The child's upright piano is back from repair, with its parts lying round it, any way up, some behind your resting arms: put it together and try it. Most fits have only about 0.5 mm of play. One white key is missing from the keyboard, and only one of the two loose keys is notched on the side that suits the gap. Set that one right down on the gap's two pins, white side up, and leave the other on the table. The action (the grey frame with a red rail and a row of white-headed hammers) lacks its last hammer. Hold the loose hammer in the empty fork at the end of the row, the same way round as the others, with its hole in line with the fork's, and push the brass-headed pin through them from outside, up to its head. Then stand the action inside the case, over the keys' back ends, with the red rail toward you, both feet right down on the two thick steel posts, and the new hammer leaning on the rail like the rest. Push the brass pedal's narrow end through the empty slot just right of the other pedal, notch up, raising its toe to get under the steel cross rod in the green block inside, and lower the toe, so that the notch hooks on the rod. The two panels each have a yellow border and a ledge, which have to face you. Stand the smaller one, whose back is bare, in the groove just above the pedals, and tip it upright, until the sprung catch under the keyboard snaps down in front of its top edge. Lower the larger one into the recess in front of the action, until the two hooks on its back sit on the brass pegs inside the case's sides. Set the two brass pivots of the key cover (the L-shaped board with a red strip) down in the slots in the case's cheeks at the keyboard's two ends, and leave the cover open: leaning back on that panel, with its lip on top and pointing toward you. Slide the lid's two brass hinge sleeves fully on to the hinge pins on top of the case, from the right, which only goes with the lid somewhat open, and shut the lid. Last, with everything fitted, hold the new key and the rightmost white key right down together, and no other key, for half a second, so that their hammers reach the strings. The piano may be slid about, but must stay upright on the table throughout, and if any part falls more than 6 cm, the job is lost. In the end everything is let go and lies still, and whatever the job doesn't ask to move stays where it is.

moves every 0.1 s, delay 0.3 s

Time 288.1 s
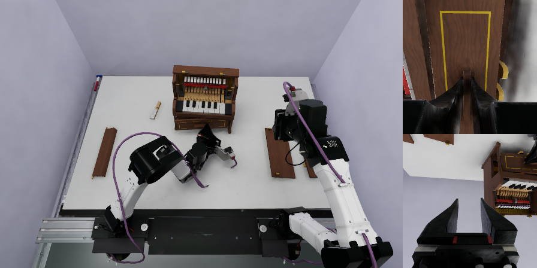C559 R571673363485558580402500482036 L516720392545509589500599490008

L503500505500499501493
L503500506
L504501506
L503501507
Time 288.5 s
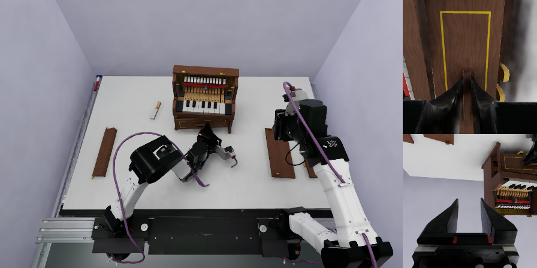C559 R571673363485558580402500482036 L516720393545509589500599490008

L503501507
L503501507
L504500507
L504500507
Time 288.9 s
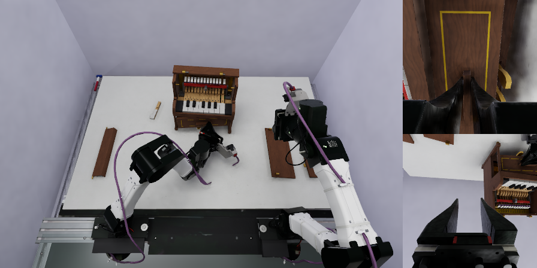C559 R571673363485558580402500482036 L518720395544509589500599490008

L504501507
L504501507
L505501507
L505500507
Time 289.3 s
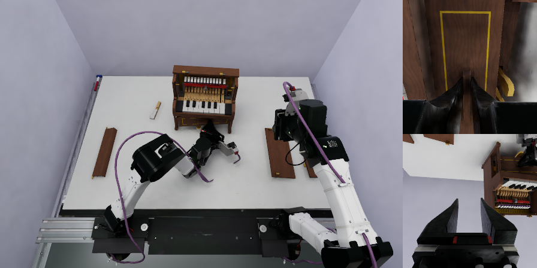C559 R571673363485558580402500482036 L519720398544509589501599490008

L504500507
L503500505
L503500505
L502501503
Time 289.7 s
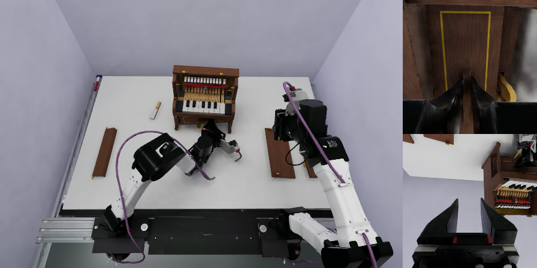C559 R571673363485558580402500482036 L520720400544509589501599490008

L502501502
hold
hold
hold
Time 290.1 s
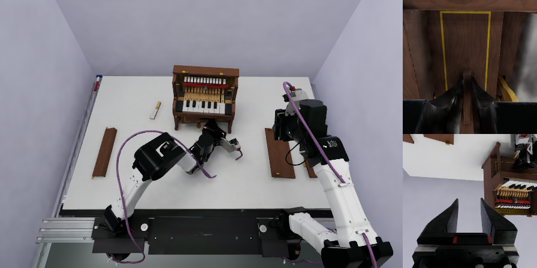C559 R571673363485558580402500482036 L521720402544509589500599489008

hold
hold
hold
hold
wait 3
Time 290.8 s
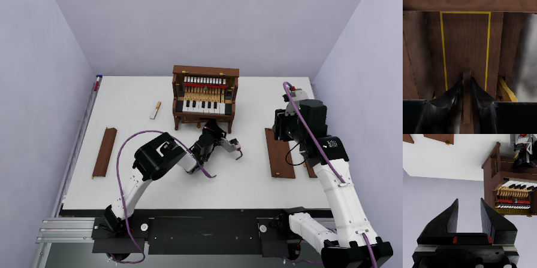C559 R571673363485558580402500482036 L521720402544510589500599489008

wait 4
L500500500501500500493
L499500500502501500493
L499500500502502500493
L498498501503503499493
L497495500504504498493
L497496499505504498493
L496499498505505499493
L496503496504505500493
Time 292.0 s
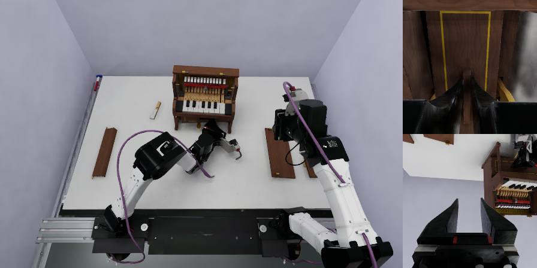C559 R571673363485558580402500482036 L521721402545509589498600490008

L495503495504505500493
L495501495504505500493
L496501495504505500493
L496501495504505500493
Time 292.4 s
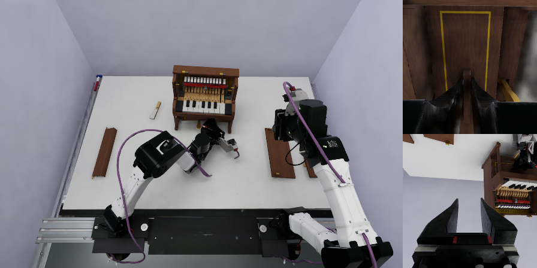C559 R571673363485558580402500482036 L521720403549505587499600494008

L496502495504505500493
L495502494503505500493
L495502494503505500493
L495502494503505500493
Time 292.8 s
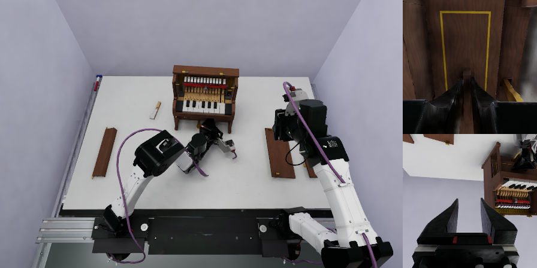C559 R571673363485558580402500482036 L520720404552502585499600498008

L495501495503505500493
L496502494503504500493
L496502494503504500493
L497502494502503500493
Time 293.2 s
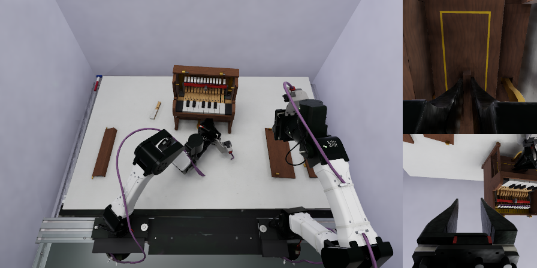C559 R571673363485558580402500482036 L519720404556500583499600500008

L497502494
L497502494
L497502495
L497501496
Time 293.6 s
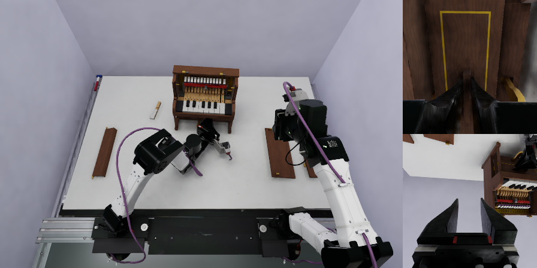C559 R571673363485558580402500482036 L519720403558498581499600503008

L498500498
hold
hold
hold
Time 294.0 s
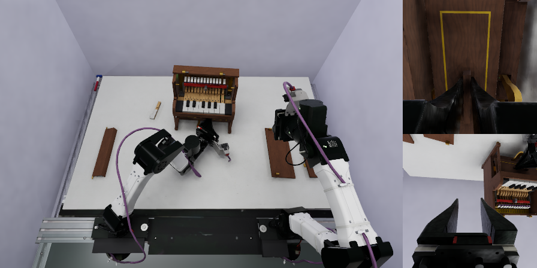C559 R571673363485558580402500482036 L518720402559498581499600503008

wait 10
L501500501
hold
L500499501501501500493
L501499501
L501498501
L501498501
L502498500
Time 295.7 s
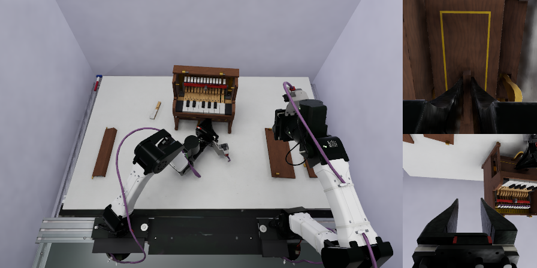C559 R571673363485558580402500482036 L518720402559498581499600503008

L501497501
L501497501
L501496501
L501496501
L501496500
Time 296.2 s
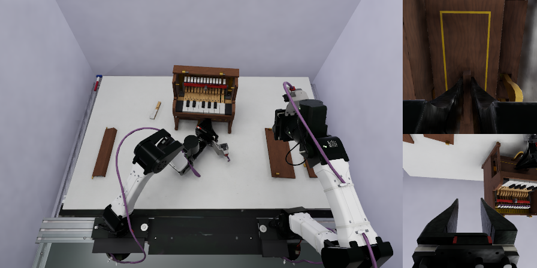C559 R571673363485558580402500482036 L518720402559498580499600503008

L501496500
L501496501
L501496500
L501496500
L501496501
L501496501
L501496501
L501497501
L501497501
L501497501
L501497501
L501497502
L501497502
L501497502
L500498502
L500499502
L499500502
L500499502
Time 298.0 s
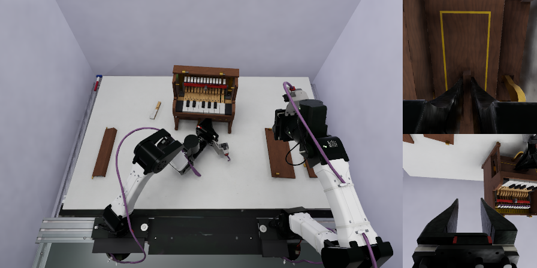C559 R571673363485558580402500482036 L518720403560497580499600504008

L500499502
L500499502
L500499502
L500499502
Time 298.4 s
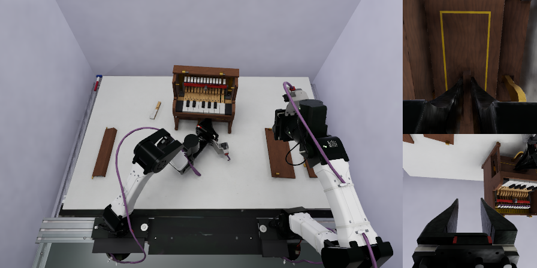C559 R571673363485558580402500482036 L518720403560498580499600504008

L500499502
L500499502
L500498502
L500498502
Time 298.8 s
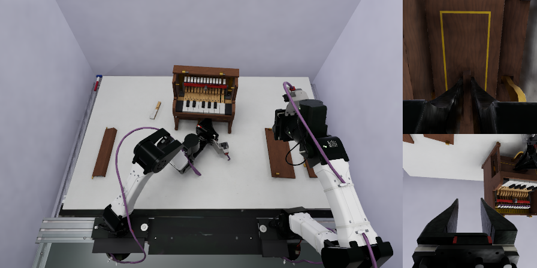C559 R571673363485558580402500482036 L518720404560498580499600503008

hold
hold
hold
hold
